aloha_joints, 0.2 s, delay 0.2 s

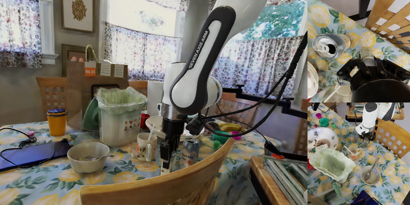R joints 2 22 -14 -144 17 165 -13, 435 -124 65, 0 0 -100, 27 96 0, 45. Camera 414 460 408, 15 -96 -22, -98 -18 8
[0.028, 0.380, -0.250, -2.520, 0.297, 2.878, -0.223, 0.51]

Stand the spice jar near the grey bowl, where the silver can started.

[0.110, 0.251, -0.353, -2.556, 0.201, 2.785, -0.153, 0.04]
